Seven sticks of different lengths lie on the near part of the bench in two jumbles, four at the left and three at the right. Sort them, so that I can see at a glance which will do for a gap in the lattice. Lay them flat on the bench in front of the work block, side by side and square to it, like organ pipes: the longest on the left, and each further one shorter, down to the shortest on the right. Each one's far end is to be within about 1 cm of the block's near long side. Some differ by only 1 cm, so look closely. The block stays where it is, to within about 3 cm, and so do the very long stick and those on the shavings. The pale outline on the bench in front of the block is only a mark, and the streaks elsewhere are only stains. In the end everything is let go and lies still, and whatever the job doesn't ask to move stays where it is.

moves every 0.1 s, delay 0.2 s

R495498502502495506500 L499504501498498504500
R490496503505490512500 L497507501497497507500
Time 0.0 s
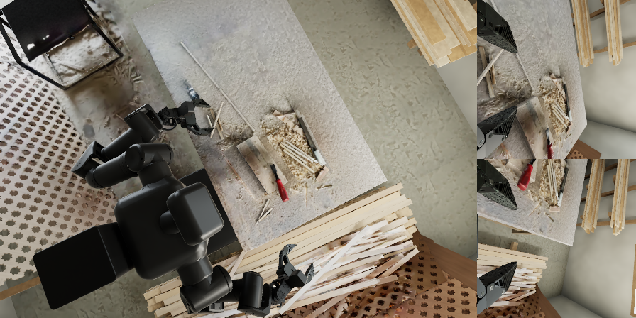C581 R575795197563559551565497424094e465785155 L479798341579559518519503402095e366758275

R493492500504489512500 L500504501498497507500e501505529
R493493500504489512500 L500505502497497507500e503506532
R491494502503488513500 L498506502497497508500
R490495501503487513500 L499505504497497508500
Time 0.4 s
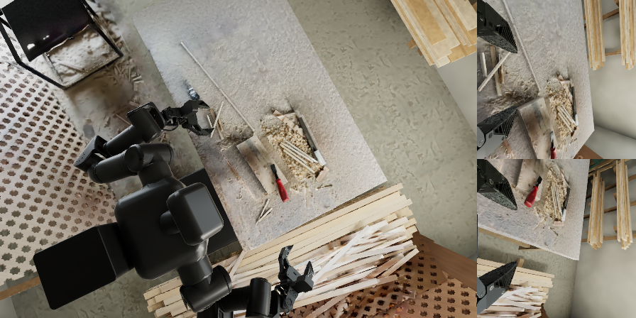C581 R569794199541564564575516436094e475782147 L477802341571568518525499403095e368761283

R489495503502487512500 L502504503497497507500e521521533
R488497503501487513500 L502503505498496507500e526523533
R486499506500486513500 L499505506498496508500
R485500505500486512500 L501503506498496507500
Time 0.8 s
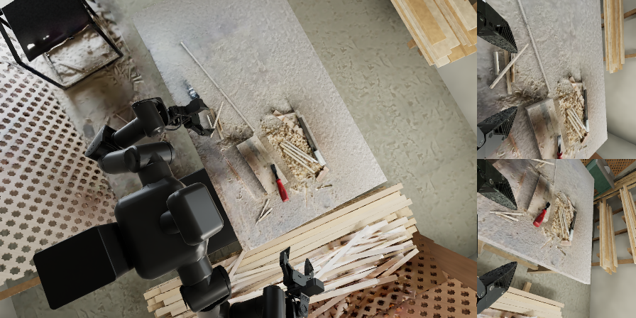C581 R563793201515567573581534452094e488775137 L475806341560578517530498405095e374767296

R481503508498486512500 L497506508497496508500
R479505510496486512500 L495508507496495509500e498474546
R477508512493487509500e526476488 L496509505495496510500e492463545
R478510512491489506500e525475488 L493513501495497511500
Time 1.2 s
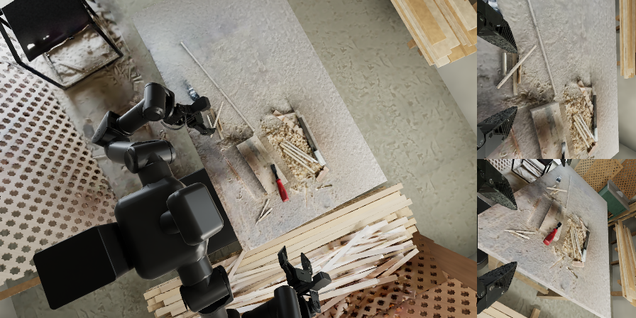C581 R555794205488568572581548468094e498766131 L476807343552584517536497407095e377764311

R480512511489492503500 L493513501496497510500
R482513511488495502500 L494512500496496509500e500465531
R482515511485498500500e535454490 L495511500495496509500e504466531
R479518513482500499500e538458498 L493513499495497510500
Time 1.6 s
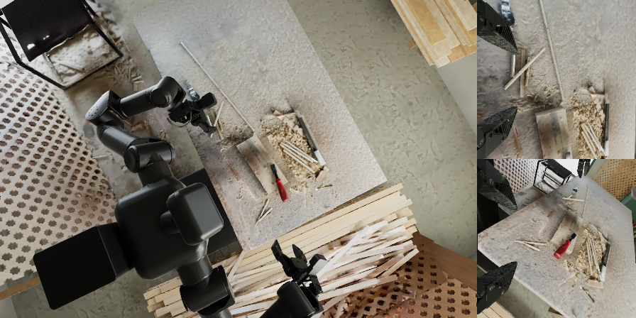C581 R547799210476574562582550472094e508756127 L474811344540591515542496409095e377752326

R478519514480502497500e539463506 L494512501496496510500
R478521514478504496500e540463510 L495511501496496509500
R478522514476507495500e540465514 L495510501496497509500
R479524512473510494500e538473519 L495510501496497509500
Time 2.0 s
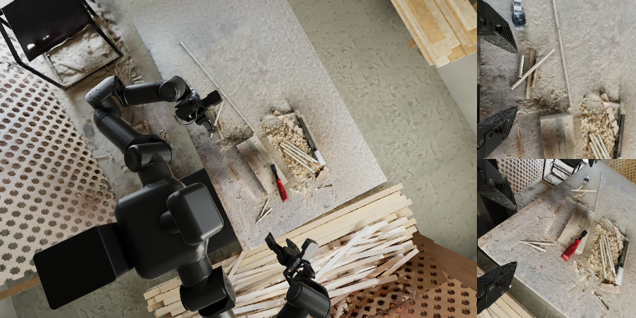C581 R541805216477583550583544465094e517747126 L472815343527596510547496412095e381742336

R481526509470514493500e535484524 L496510502496496509500
R482528505469516493500e531496529 L496510502496496509500
R486522498474513495500e523500524 L497507501498498506500
R485521497476512496500e519506524 L497506501499498505500
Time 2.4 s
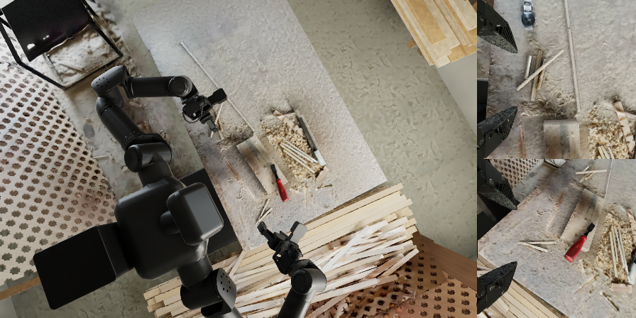C581 R536811223487592536581531451094e526743131 L471819344515599506552497415095e387736344

R487518501481509496500e515509523 L497506500498498506500
R487512507489504498500 L497506501498498506500
R494505507495502498500 L498504501499499503500
R494505506496502499500 L498504501499499503500
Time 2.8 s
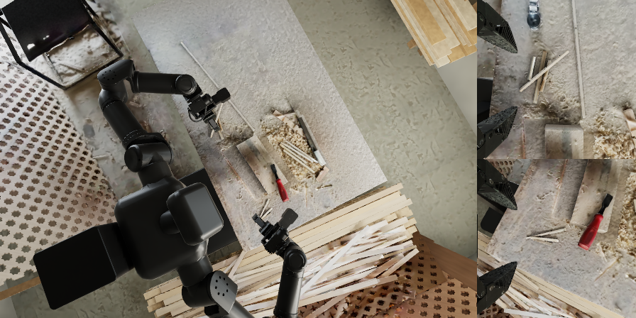C581 R532819222495599511574511433094e531745139 L470821344507600504555499416095e392732348

R495506505496503499500e508497509 L498503500498498503500
R494506505496503499500e509494509 L498503501498498503500
R499503503496502498500 L498503501
R498502503497502498500 L499503500499499502500
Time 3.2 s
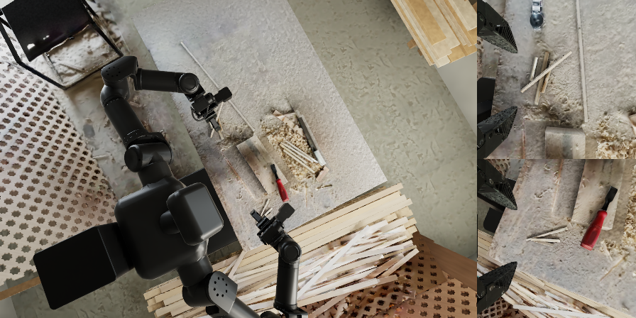C581 R530821224497600506571506430094e533746143 L469822344504600501556499417095e395730350

R496503504497502499500 L499503499
R496504503497502499500e509493508 L499502500499499502500
R496504503498502499500e510489508 L499502500
L499502501
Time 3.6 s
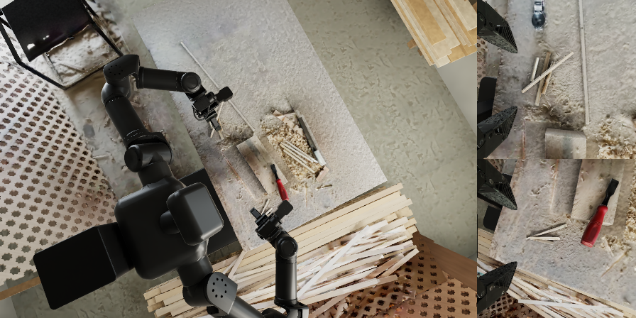C581 R529823225499600501568502427094e535746145 L469823344501600500557499418095e396728351

hold
hold
hold
hold
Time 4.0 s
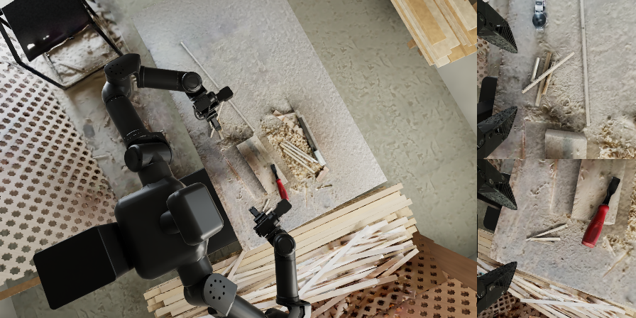C581 R529823225500600500568500426094e537744147 L469823344501600500558500418095e397728351

R505508504500500500460 L503507508501493500460
R510515508500500500460 L507513516502486499460
R512519510499500501460 L507517520503483499460
R512519510499500501460e509499516 L506517519502483499460
R513519510500500500460e509497515 L506517519502483499465
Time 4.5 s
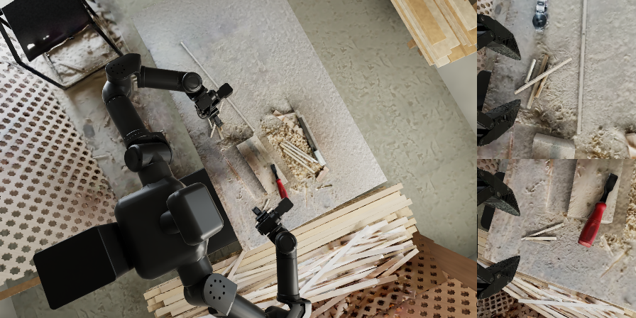C581 R533827228500600500568500426060e538745149 L472827350502600503570500429060e398728352

R516517509500500499470 L507517519502483499475
R513516509500500500482 L506516517502484499486
R510515508500500500493 L504513515502487500495
R508512507 L503511511502490500500
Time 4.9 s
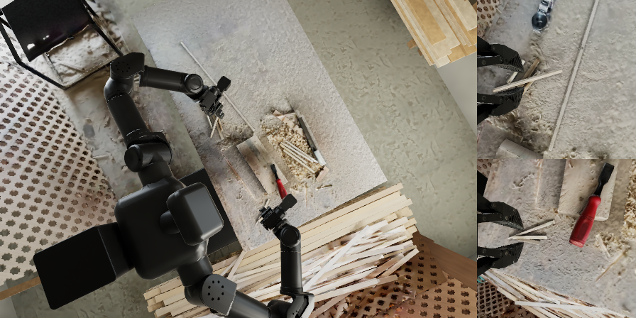C581 R538835231500600500568500426023e540745154 L475834358504600507586500449027e401726353

R506510505 L503509510501492500500
R504509505e504498510 L501507507500493500500
R504508504e504497509 L501506507501495500500
R506505503 L501505504501496500500
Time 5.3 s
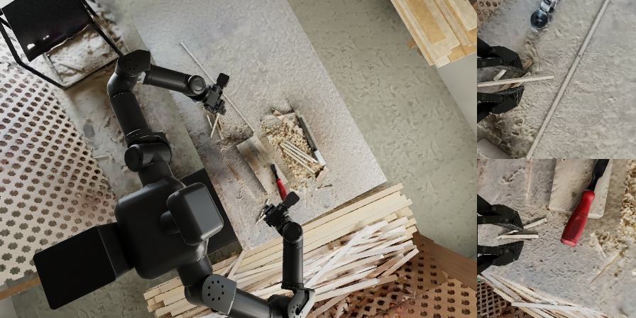C581 R540839233500600500567501426021e541747158 L477837362503600509592501460026e405724355

R505504503 L501504504501497500500
R502504502 L501503503500497500500
R502504502 L501503503500497500500
R502505502 L502503504501497500500
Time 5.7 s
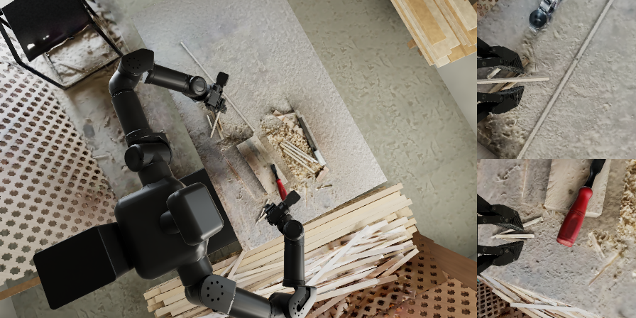C581 R542841234500600500567500426021e542746160 L477839363503599510594500465026e407722356

R502504502 L501503503501497500500
R501503502 L500502501
hold
hold
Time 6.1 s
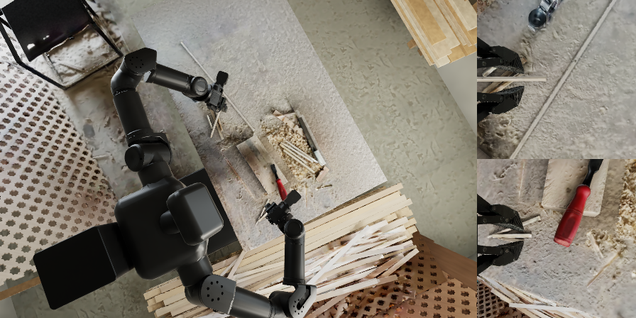C581 R543842235500600500567500426021e542747161 L478840365503599511595501468026e409721357

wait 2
R499507500 L501507501
R499514500 L501514502499500500500
R498516499 L498516503
R498514499 L497514503
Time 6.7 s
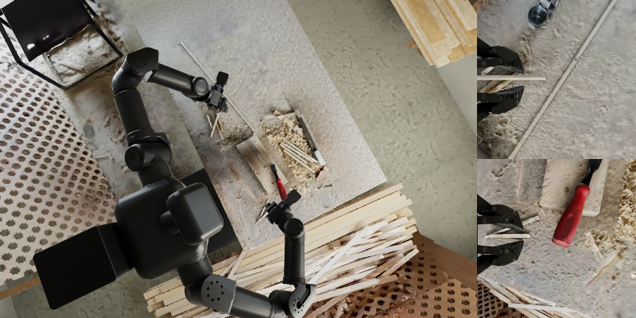C581 R543845235500600500568500426021e542748162 L479842365504599510595499468026e412720357

R499510500 L497510501
R499507500 L498507501
R500503500499501500479 L499504501500500500474
R500501500499501500479 L500501501500500500474
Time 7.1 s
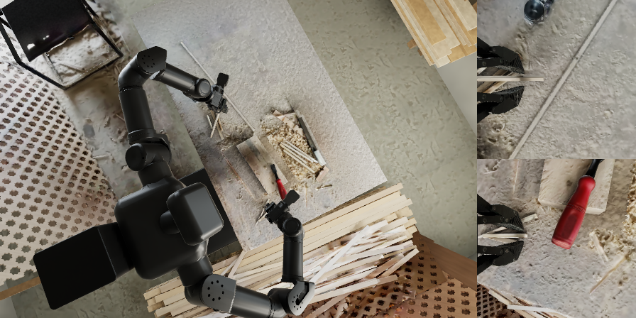C581 R543849235500600500568500427021e541749163 L478847365503599510595500468026e416719358

R499500500500500500486 L500500501500500500482
R500500500500500500494 L500500501500500500491
R500500500500500500494 L500500500500500500491
R500500500500500500494 L500499500500500500491
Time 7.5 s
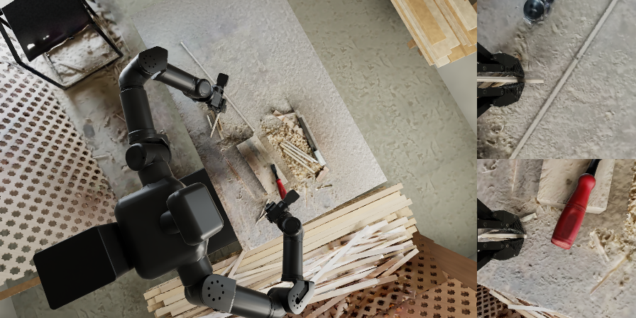C581 R543849235500600500568500426007e541750163 L478847365503599510595500468010e417719358

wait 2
R500496500 L501495500
R500491500 L501491500
R501483500 L502484500
R502478501 L502479500
R502477501 L504477500
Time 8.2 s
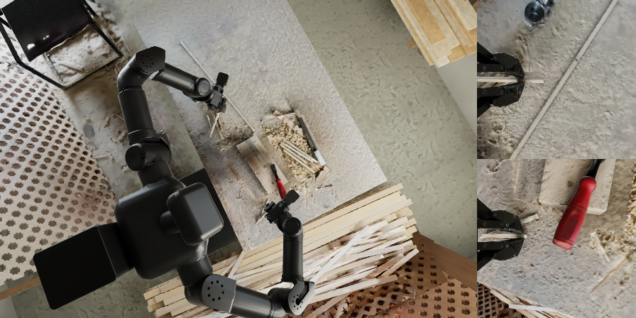C581 R542846235500600499567500426008e542748162 L477844366502599510595501468010e413720358

R502477501 L505478500
R502486501 L504487500
R502494501 L503495500
hold
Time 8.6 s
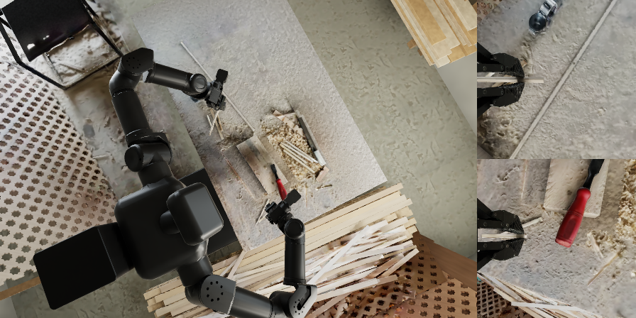C581 R543839235500600500567500426008e542746161 L478837366503599510595500468010e406722356

hold
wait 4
L503500488500503500491
L505500476499506501491
L505500470499507501491
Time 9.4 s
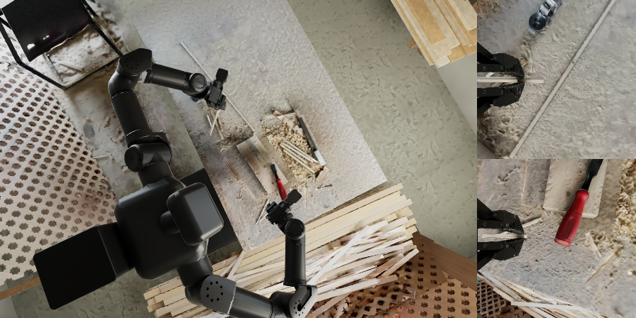C581 R543838235500600500567500426008e542745161 L479836364504599510594500467010e406722356

L505501471499507501491
L504502470499508501491
L505501470499508501491
L504501470498507502491
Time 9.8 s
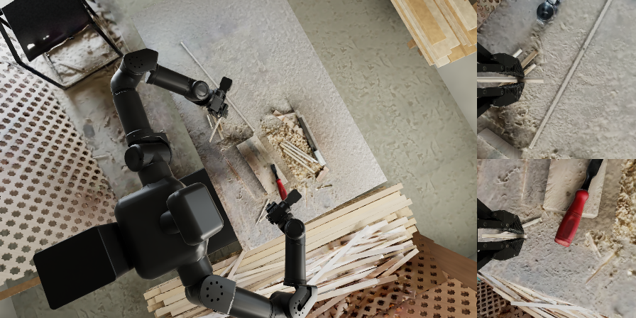C581 R543838235500600500567500426008e542745161 L481836353504600509591500458010e410720357

L504501470498507502491
L506501471499508501491
L506501470499508501491
L506501471499507501491
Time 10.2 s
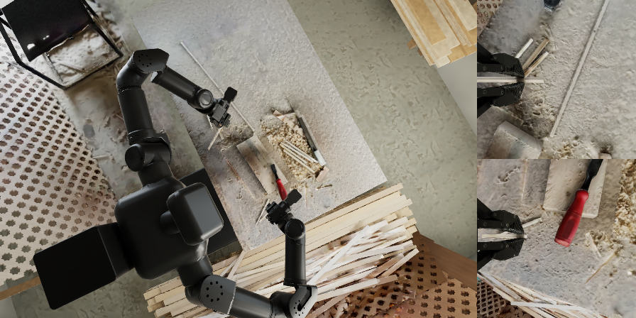C581 R543838235500600500568500426008e542745161 L484836341503600506586501448010e418717358

L506501471499507501491
L506501471499507501491
L506501470499508501490
L506501470499508501490
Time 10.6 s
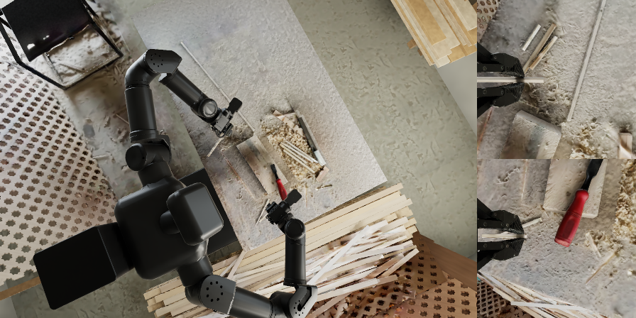C581 R543838235500600500568500426008e542745161 L487836330503600505580501440011e427715359

L506501471498507501490
L507502471498507501490
L507503472499507501490
L506503471499508501490
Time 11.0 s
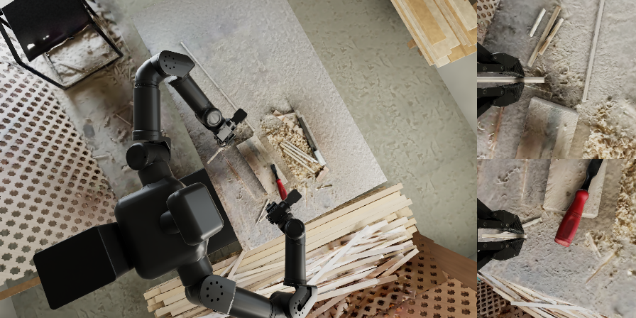C581 R543838235500600500568500426008e542745161 L490836319502600503574501432011e438715359

L506504470499508501490
L506505471499507501490
L506506471499507501490
L505509472499507501490
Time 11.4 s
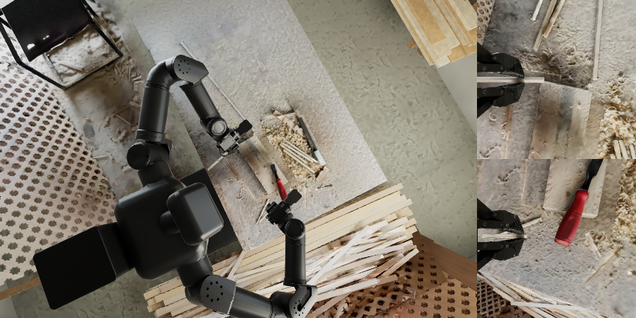C581 R543838235500600500568500426008e542745161 L493837308502600502566501425011e449716356

L505511474499507501490
L503508484499504501490
L503510491499504501490
L503513494499504501490
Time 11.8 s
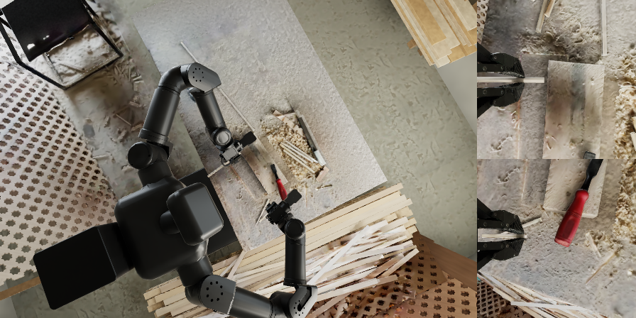C581 R543838235500600500568500426008e542745161 L495840298501600501559500419011e459719353

L503514493500504501490
L502511495
L502509497
L501508500
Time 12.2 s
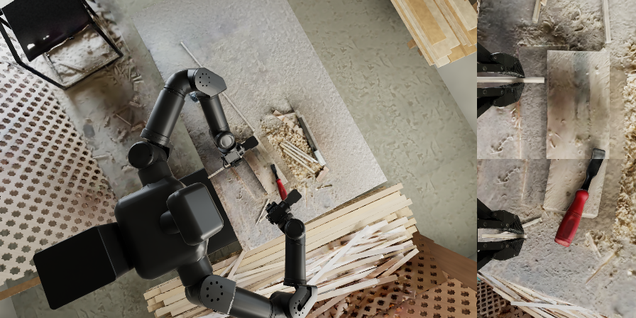C581 R543838235500600500568500426008e542745161 L496845296499600500555501416011e463721351

L501507501
L501506501
L501506500
L500506500
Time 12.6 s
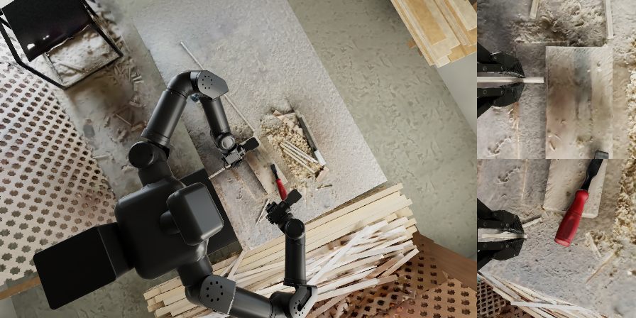C581 R543838235500600500568500426008e542745161 L496847296500600500555501417011e464723350

L501506500
L501504501
L500502500
hold
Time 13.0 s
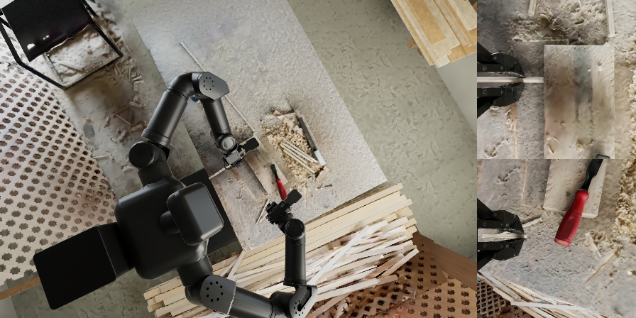C581 R543838235500600500568500426008e542745161 L497849296499600500555501416011e465723350

hold
hold
R496500506500501500493 L500501500500500500514
R492500513 L500501500500500500508
R488501518500501501493 L500491501500500500506
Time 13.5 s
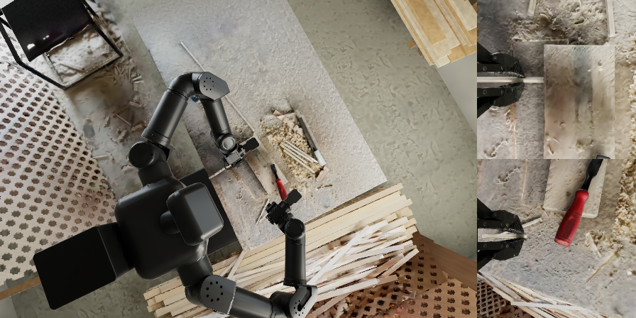C581 R543838235501600499567499426008e543746162 L496849296499600500555501416011e465723350

R487501517500502501493 L500480502
R487502516 L496479509499509500508
R486502516500501500493 L492485516499517499508
R486501517e503499514 L488492524501519499506
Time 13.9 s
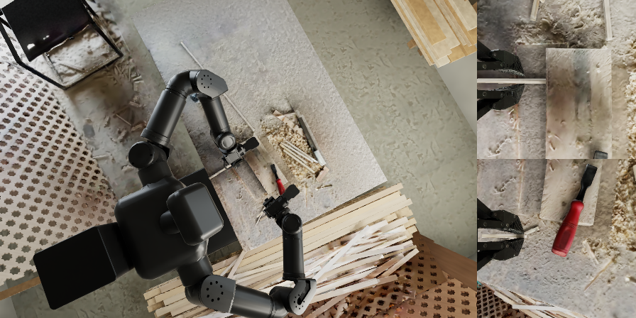C581 R539838242500600499565499424008e543747166 L496844297499600499550500413019e462720351

R486501516500501501493e504497514 L487495524501519500500
R490500517500501500493 L487497524501520501500
R490500518500502500493 L488497526501520500500
R489501517 L488498526500519500500
